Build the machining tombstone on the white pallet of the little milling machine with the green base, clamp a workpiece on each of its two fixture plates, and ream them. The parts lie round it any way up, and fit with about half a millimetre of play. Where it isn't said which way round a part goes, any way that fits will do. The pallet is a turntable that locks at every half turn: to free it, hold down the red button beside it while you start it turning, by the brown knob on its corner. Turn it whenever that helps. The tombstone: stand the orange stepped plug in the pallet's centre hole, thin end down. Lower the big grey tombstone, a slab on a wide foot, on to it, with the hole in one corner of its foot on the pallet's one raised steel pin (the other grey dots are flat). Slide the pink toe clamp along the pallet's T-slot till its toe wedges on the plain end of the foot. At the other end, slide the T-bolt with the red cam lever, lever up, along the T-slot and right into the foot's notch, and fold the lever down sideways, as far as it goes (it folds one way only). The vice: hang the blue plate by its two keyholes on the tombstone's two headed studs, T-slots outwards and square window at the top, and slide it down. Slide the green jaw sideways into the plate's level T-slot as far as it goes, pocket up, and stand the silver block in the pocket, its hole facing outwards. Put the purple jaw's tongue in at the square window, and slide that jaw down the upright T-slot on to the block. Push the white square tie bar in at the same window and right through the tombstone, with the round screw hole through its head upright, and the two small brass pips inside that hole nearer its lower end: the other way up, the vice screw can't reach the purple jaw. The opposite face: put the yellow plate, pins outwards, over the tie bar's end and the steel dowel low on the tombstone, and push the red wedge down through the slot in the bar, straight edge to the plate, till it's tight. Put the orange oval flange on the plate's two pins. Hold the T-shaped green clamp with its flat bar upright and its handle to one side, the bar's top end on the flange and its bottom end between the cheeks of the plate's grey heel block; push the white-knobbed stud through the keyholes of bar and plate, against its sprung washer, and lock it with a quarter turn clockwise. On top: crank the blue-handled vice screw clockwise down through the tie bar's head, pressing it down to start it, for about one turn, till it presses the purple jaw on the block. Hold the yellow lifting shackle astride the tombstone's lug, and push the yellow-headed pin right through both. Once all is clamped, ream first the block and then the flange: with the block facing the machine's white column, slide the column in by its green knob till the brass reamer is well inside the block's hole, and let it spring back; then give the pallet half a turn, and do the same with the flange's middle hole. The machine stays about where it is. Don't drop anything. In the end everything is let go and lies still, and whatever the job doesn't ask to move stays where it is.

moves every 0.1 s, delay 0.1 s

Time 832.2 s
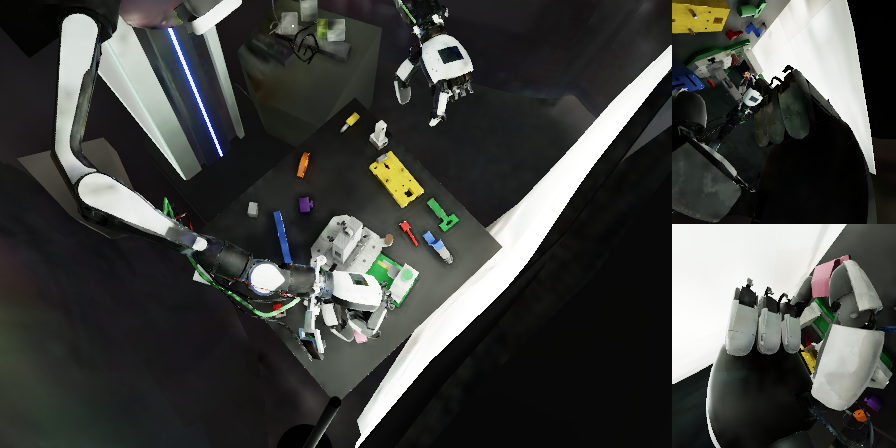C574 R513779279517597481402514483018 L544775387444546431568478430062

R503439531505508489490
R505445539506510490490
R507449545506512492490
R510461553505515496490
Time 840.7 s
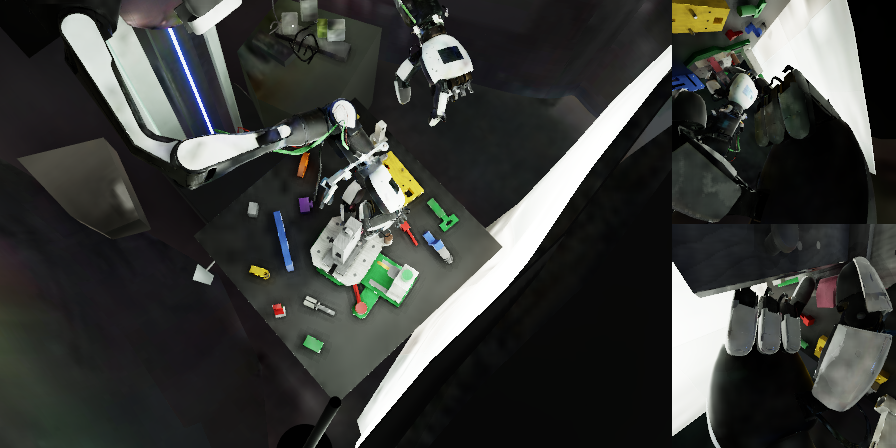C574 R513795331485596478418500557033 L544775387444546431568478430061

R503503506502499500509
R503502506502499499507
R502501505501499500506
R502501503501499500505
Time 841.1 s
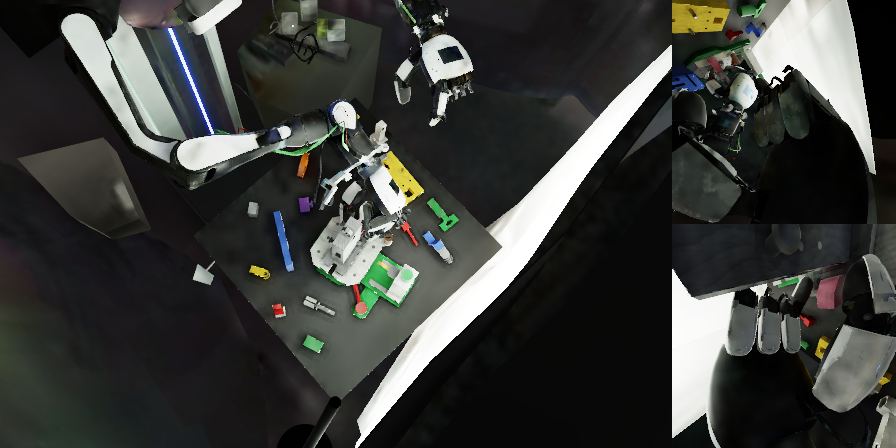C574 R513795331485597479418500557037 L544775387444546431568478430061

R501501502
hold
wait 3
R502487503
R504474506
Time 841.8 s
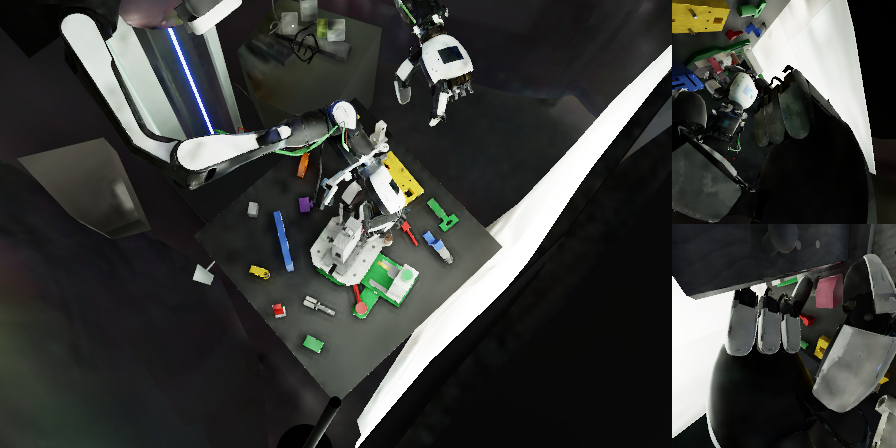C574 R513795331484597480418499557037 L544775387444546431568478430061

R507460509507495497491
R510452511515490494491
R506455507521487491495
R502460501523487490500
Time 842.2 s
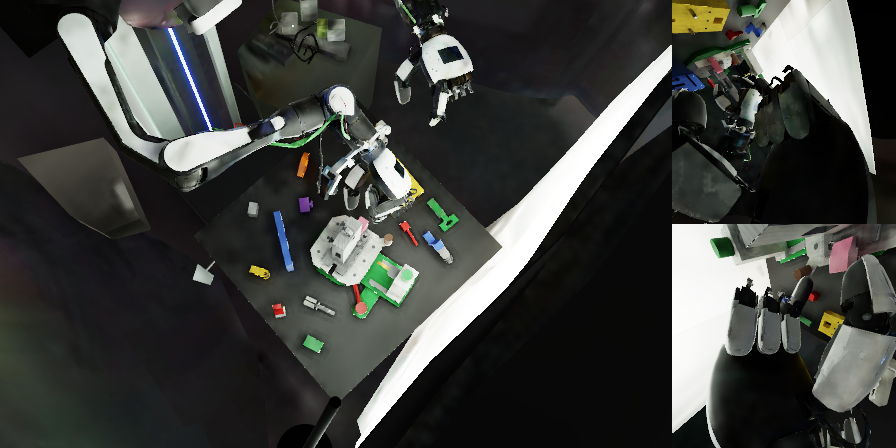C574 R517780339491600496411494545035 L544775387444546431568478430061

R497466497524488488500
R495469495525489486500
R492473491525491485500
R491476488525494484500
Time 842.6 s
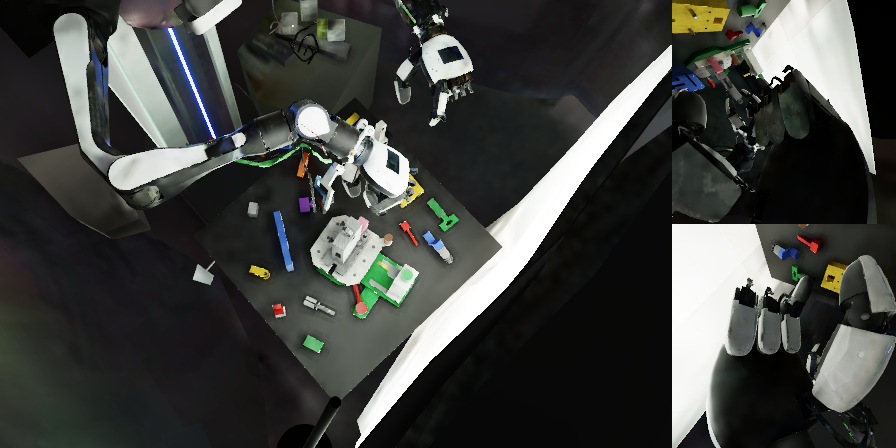C574 R517770342505595531403497526034 L544775387444546431568478430061

R489479486525497483500
R487480484525499483500
R483484482525501483500
R481487480526504483500
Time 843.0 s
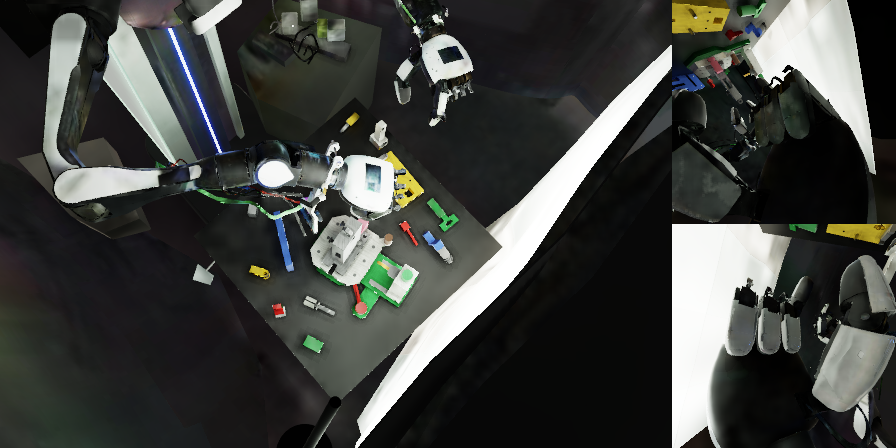C574 R515762341521578559403510521034 L544775387444546431568478430061

R476492475525507483500
R473494471524510484500
R467500465522515486500
R463504462520518488500
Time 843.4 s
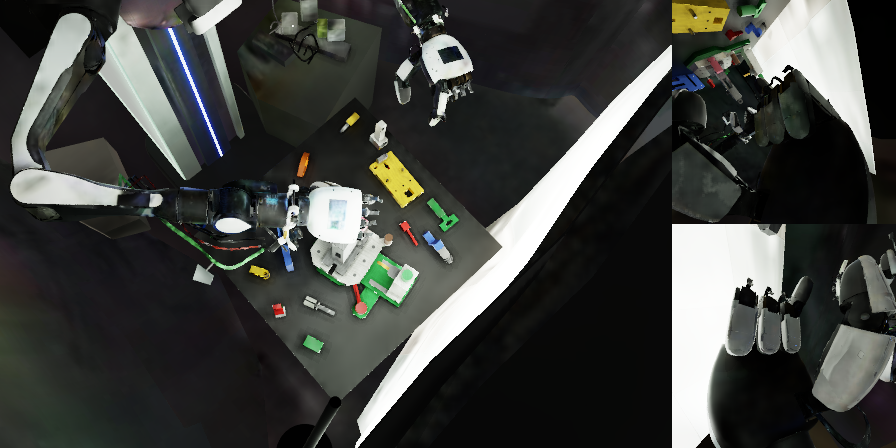C574 R507758335541546578409522535034 L544775387444546431568478430061

R457510458520524491500
R454514454516526495500
R452519453512528499500
R453522453509528502500
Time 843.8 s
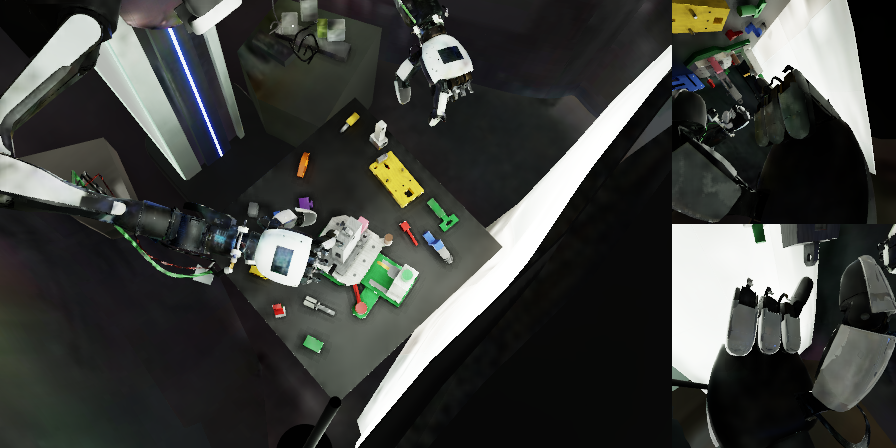C574 R493762320569520570428519566034 L544775387444546431568478430061

R455526456507527505500
R457528457506526507500
R461530459505525507500
R463533459504524508500
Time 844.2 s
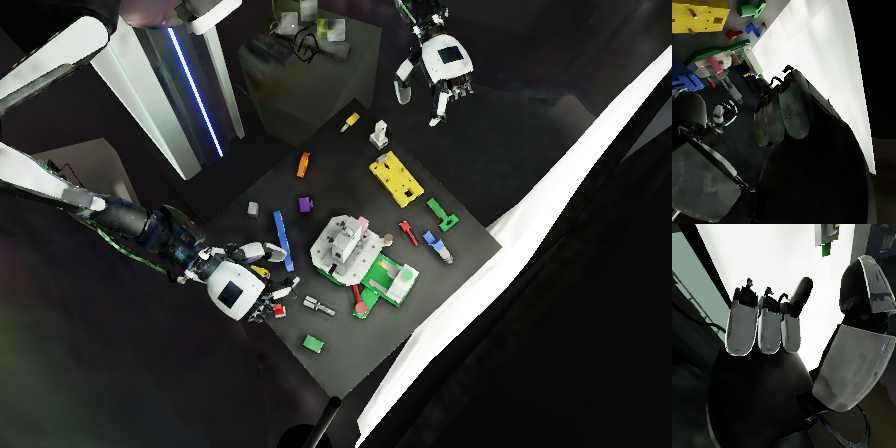C574 R477772303589518542456507590034 L544775387444546431568478430061

R470537464503520508500
R477539469502517508500
R493536483502510505500
R506532496502504502500
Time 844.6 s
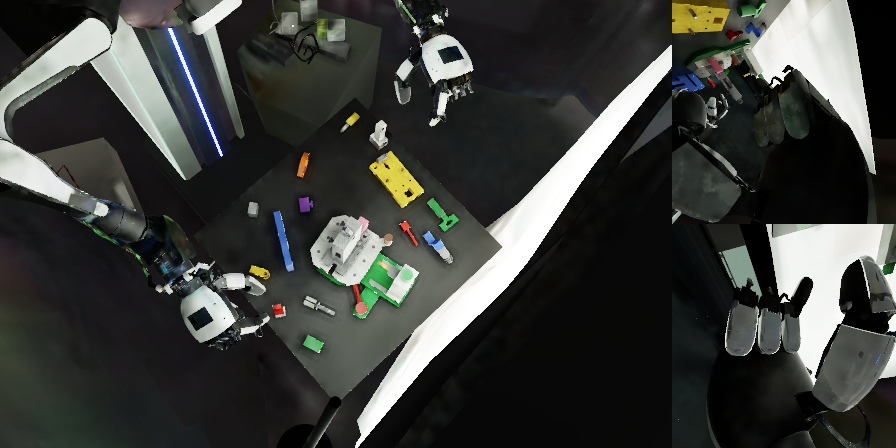C574 R465786288595526515484500599034 L544775387444546431568478430061

R508520503
R504510504
R501504502
hold
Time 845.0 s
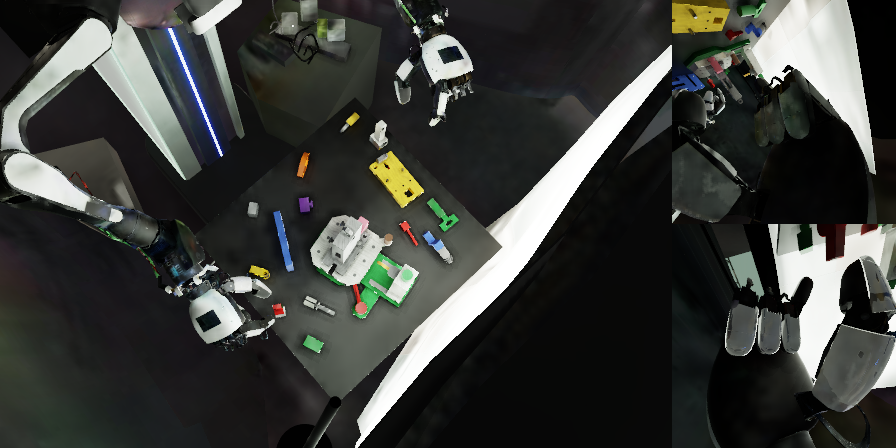C574 R467791289595526516483499599034 L544775387444546431568478430061

hold
hold
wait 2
R504505501500500500495
R507509502500500500495
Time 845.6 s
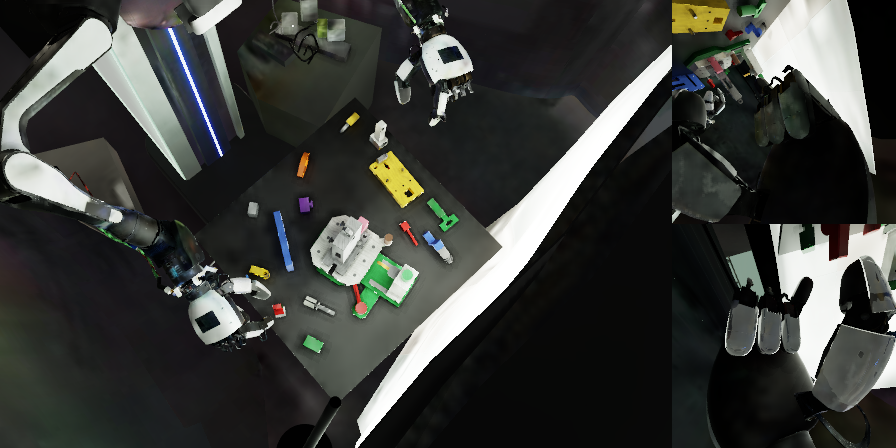C574 R467791289595527516484499599033 L544775387444546431568478430061

R508512503
R506509504
R505507504
R505506503
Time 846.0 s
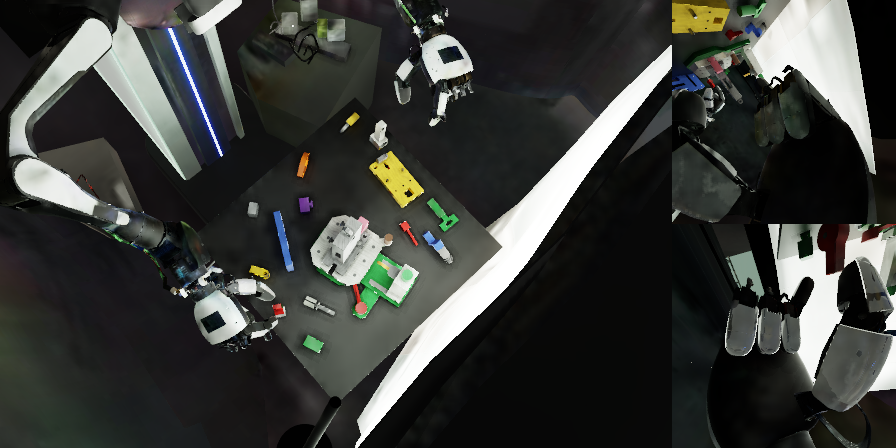C574 R469794289595527516484499599030 L544775387444546431568478430061

R506507503
R506507503
R506507503
R505506502
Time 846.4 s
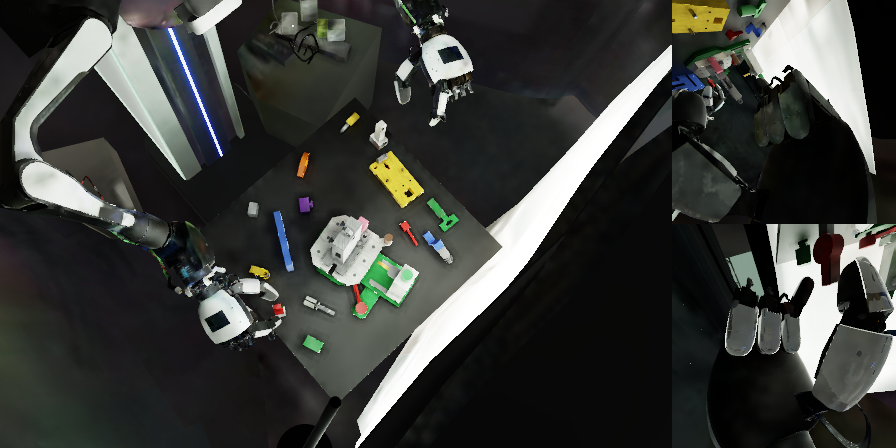C574 R471796290595527516484499599030 L544775387444546431568478430061

R503503502500500499472
R502501501499500499472
R501501501499500500486
R501501501500500500495
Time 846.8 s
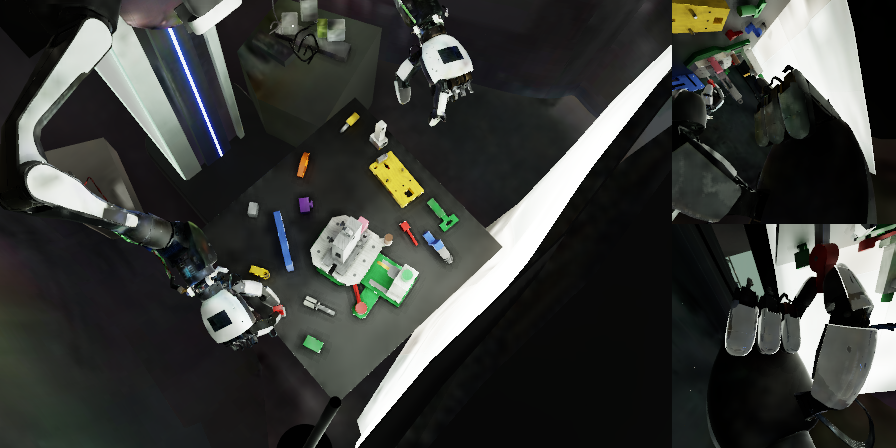C574 R472798290595526515484500599009 L544775387444546431568478430061

R501501501501499500495
R500500501500499500495
hold
hold
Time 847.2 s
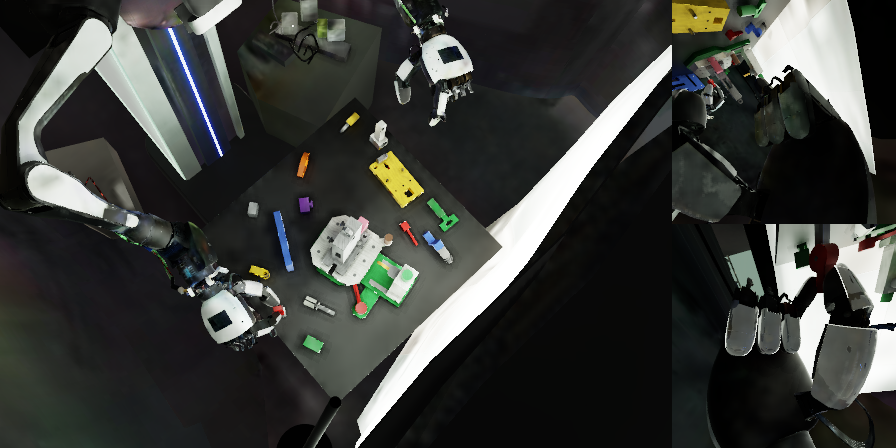C574 R472798290595526515484500599009 L544775387444546431568478430061

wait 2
R500487500
R500474500
R507461502497492494495
R513454502494483489495
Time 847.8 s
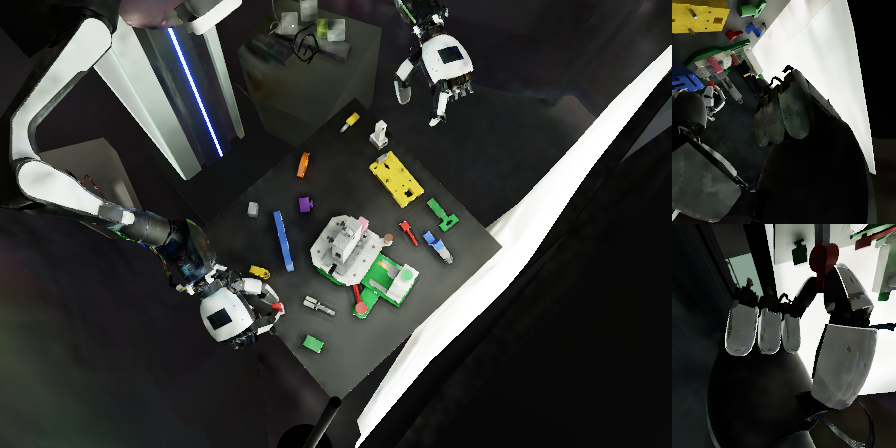C574 R472793291595526518481500598009 L544775387444546431568478430061

R514469502492476492495
R514485501492474496495
R514498498493475500495
R515506498495476503495
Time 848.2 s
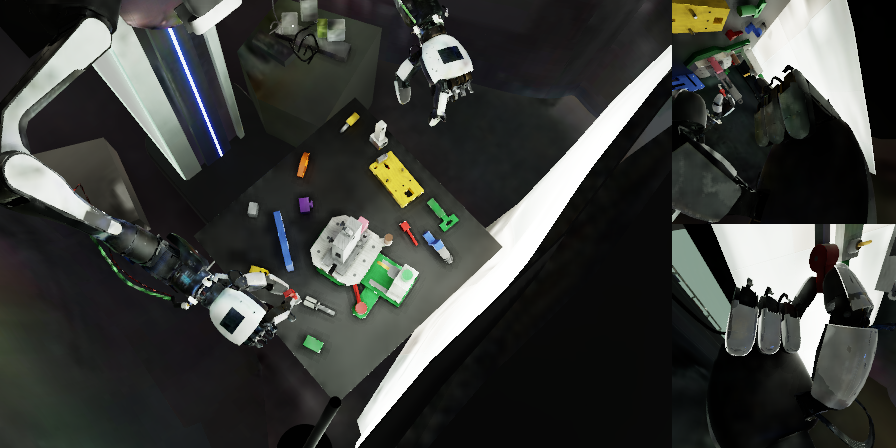C574 R479781294586518548450511586009 L544775387444546431568478430061

R518513501497478506495
R521516502497480507495
R526519507499483508495
R529522513500485509495
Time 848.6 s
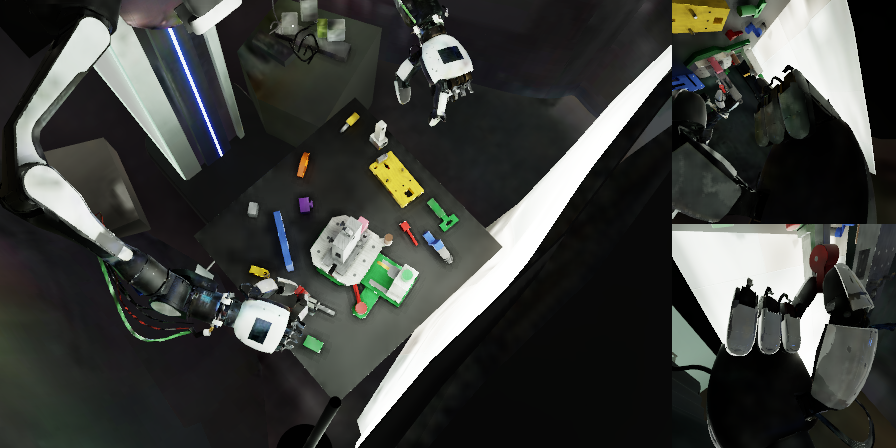C574 R484786296566525571426507566009 L544775387444546431568478430061

R529515521501490505495
R527507525500495501495
R517500519
R508498510
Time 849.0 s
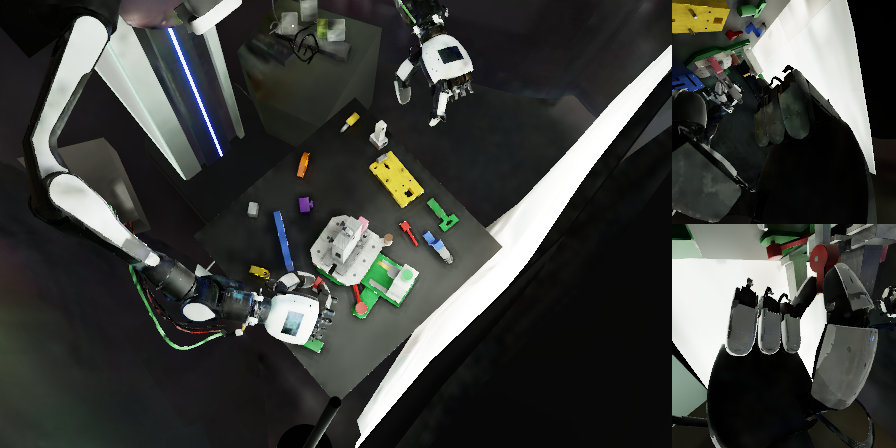C574 R493792304554529579418501557009 L544775387444546431568478430061

R503498502
R502498500
R502498499
R502497499
R501498499
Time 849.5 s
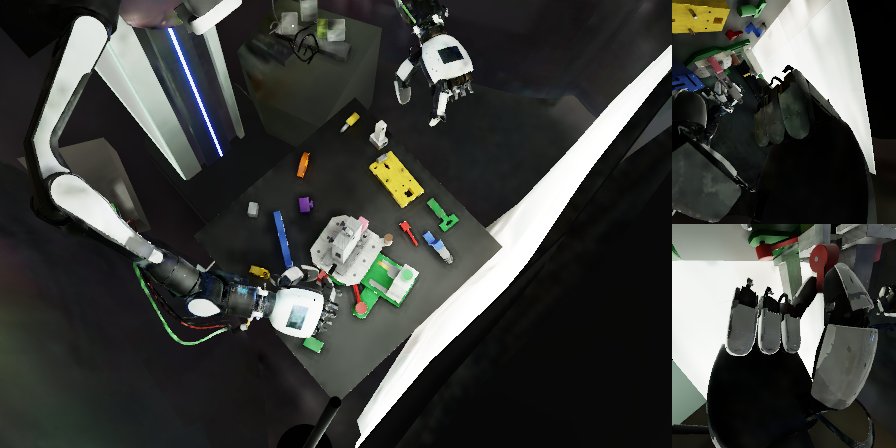C574 R494792305554529579417501556009 L544775387444546431568478430061

hold
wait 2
R501498500500502499495
R502497501500503498495
R501498502
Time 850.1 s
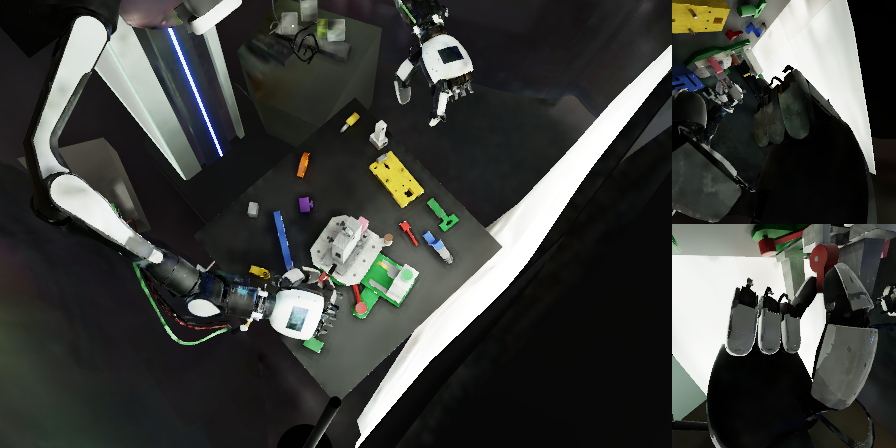C574 R495791304557528577419503559009 L544775387444546431568478430061

R500500503
hold
hold
R499501501
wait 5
R499501502
R499501503
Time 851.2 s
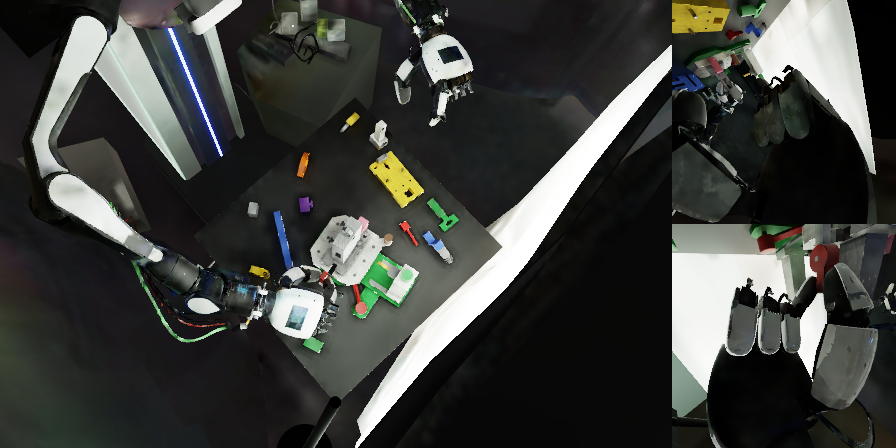C574 R495791304557528577419503559009 L544775387444546431568478430061

R499501503
hold
hold
hold
